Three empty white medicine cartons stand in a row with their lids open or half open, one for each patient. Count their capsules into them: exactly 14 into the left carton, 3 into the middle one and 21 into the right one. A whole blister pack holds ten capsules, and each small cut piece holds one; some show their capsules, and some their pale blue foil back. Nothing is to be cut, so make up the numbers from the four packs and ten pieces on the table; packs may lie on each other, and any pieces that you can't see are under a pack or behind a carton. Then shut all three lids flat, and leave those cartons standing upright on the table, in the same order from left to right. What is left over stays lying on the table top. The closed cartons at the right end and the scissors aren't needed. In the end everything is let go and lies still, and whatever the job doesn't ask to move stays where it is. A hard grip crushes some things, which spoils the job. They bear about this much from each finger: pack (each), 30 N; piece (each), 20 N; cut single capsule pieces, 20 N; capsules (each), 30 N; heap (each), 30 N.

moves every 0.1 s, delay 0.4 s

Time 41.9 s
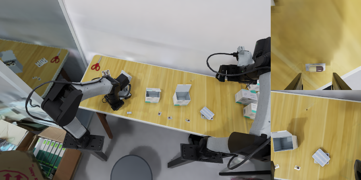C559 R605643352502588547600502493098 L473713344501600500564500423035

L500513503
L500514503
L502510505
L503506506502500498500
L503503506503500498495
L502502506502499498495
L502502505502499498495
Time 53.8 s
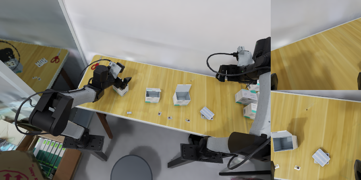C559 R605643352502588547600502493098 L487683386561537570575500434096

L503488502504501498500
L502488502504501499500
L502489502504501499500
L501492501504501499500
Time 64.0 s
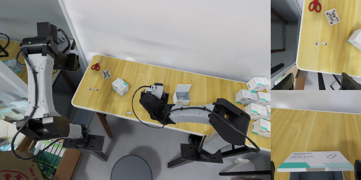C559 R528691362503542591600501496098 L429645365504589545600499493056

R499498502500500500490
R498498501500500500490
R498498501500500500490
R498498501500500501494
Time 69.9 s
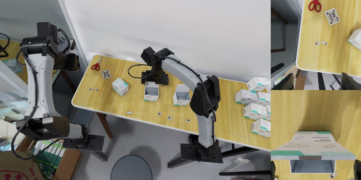C559 R526690369500600509600500496080 L429645365504589545600499493056

R448536452498500501500
R452545457496499501500
R457554459494497499500
R470549470493498498500
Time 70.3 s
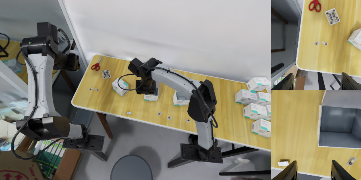C559 R511694352499600508600501502042 L429645365504589545600499493056

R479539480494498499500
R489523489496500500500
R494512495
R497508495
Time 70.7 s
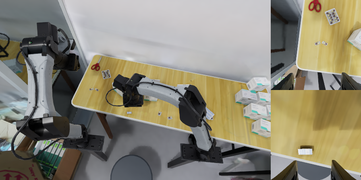C559 R496706340498600504600501508042 L429645365504589545600499493056

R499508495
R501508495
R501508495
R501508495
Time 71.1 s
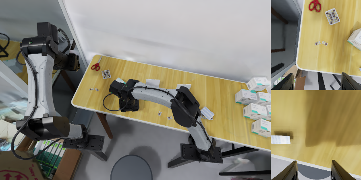C559 R493710338497600502600503509042 L429645365504589545600499493056

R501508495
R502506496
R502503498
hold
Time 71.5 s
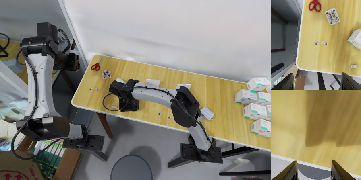C559 R493711338497600502600503508042 L429645365504589545600499493056

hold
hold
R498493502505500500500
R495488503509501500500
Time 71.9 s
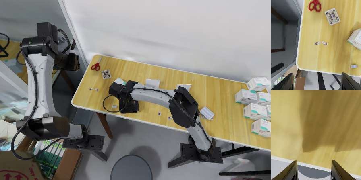C559 R494712337498600500600502508042 L429645365504589545600499493056

R484473508516502501500
R474459513523503502500
R458457521527504504500
R451467526527504503500
R461500525523505500500
R474527523519505497500
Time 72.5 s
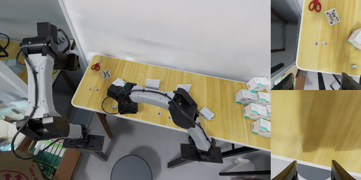C559 R490709336499600509600500508042 L429645365504589545600499493056

R491533518514505496500
R492525516512504499500
R493508514509503502500
R494498511508502502500
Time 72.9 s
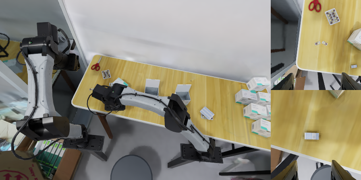C559 R475705341495595530600503507042 L429645365504589545600499493056

R496495509506501502500
R498496507505501501500
R498497506504501500500
R499496505504501500500
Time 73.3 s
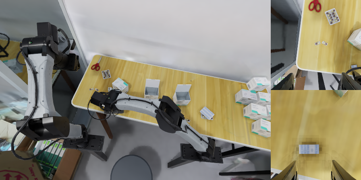C559 R474713343498593536600500504042 L429645365504589545600499493056

R499497505504501500500
R498497503
R498497502
R498498501
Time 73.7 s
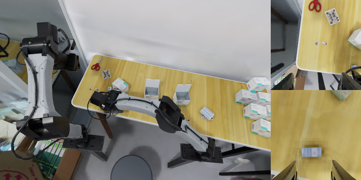C559 R473713344498593538600501504042 L429645365504589545600499493056

R498498501
R498499501
R499499500
hold
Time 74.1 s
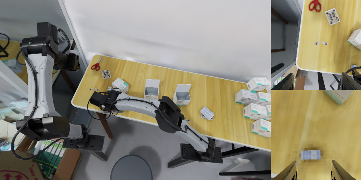C559 R473712345499592540600500503042 L429645365504589545600499493056

hold
hold
R498505502
R497511504
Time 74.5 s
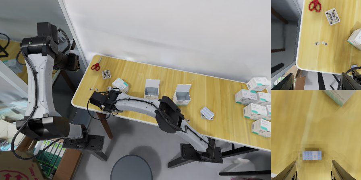C559 R473712345498591540600501503042 L429645365504589545600499493056

R497514505
R498515506
R500510506
R500506506
R501503505
R503504504
R503504503499499499495
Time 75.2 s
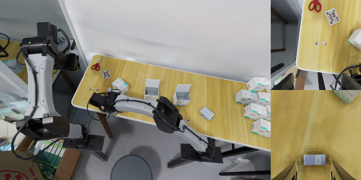C559 R472716346498591540600501503042 L429645365504589545600499493056

R504504503499499499495
R504504502499499499495
R504504501499499498495
R504503501499499499495
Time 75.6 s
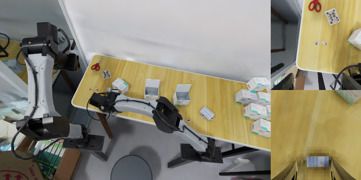C559 R471716346497591541600502503040 L429645365504589545600499493056

R502501500499500499495
R501501498499500499495
R500499498499500500495
R499499498499500500495
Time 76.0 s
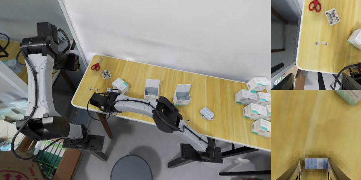C559 R472716347497591541600501504033 L429645365504589545600499493056

R499499499499500501495
R498499499
R498499499
R499499499
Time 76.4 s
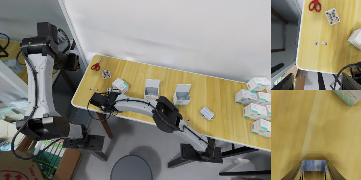C559 R472717347498591540600501504027 L429645365504589545600499493056

R498499499
R498499499499500501495
R499499499499500500495
R499499500500500500495
R500499501501500500508
hold
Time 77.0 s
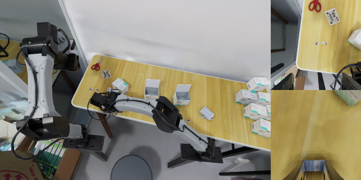C559 R472717347497592540600501504025 L429645365504589545600499493056

R502495502
R502490501
R505471502
R506453504501501500500
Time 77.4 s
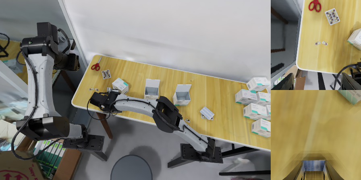C559 R471717346496592539600502504025 L429645365504589545600499493056

R516435508501502500500
R527423512
R548425516501503499500
R560425520501503500500
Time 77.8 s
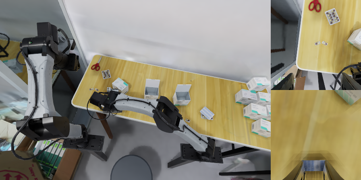C559 R472713346497592539600501504025 L429645365504589545600499493056

R571438522501503501500
R575455524
R576478525501501501500
R571491527501500502500
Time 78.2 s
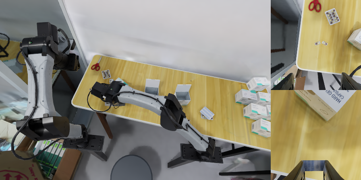C559 R481696351500592539600500500025 L429645365504589545600499493056

R562502526502500504500
R554507526503499505500
R536507520504498506500
R520504516505498506500
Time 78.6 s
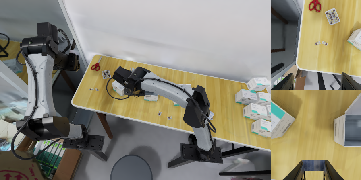C559 R509688359506593536600496494025 L429645365504589545600499493056

R503496510506497506500
R495491505506496506500
R495487503505497505500
R497486502505498505500
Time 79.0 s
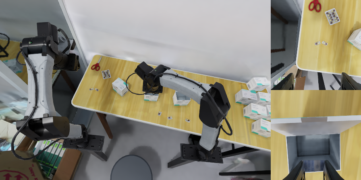C559 R528695365509594533599495489025 L429645365504589545600499493056

R498486500504499504500
R499486500504499504500
R499488500503499503500
R499493500
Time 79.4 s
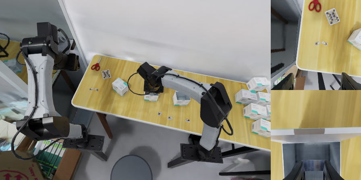C559 R527696366506594535600497492025 L429645365504589545600499493056

hold
R500503499
R500503499
R500503499
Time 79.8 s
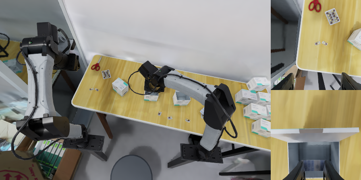C559 R527692367502592539600501492025 L429645365504589545600499493056

R500502500
R500502500
hold
hold
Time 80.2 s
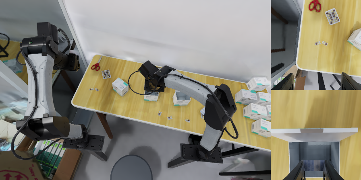C559 R527692366502592538600501493025 L429645365504589545600499493056

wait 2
R500506501
R500509502
R500519504
R500527506
R500533507
R499534508
R499530508
R499525508
R499518507
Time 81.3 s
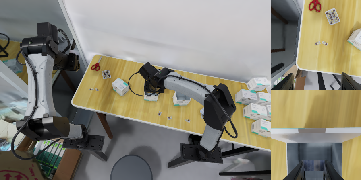C559 R527697366503592538600500493025 L429645365504589545600499493056

R499513506
R499509505
R501507503
R502507502
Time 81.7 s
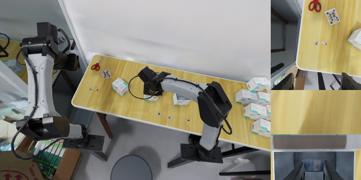C559 R527705367503593538600500494025 L429645365504589545600499493056

R503507501
R503503500499501499514
R502497499499501499510
R502483497499500499505
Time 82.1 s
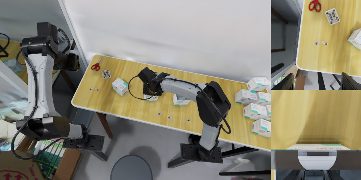C559 R526705368501592539600501494025 L429645365504589545600499493056

R501470494
R501451491499499500500
R501436489498498501500
R512437477493493500500
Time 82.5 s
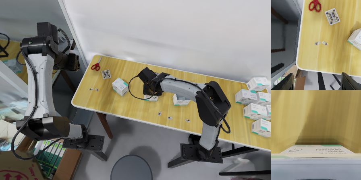C559 R527706368502593538600500493036 L429645365504589545600499493056

R522446464488488498500
R537482449483485496500
R544511441481483495500
R548537438482484496500
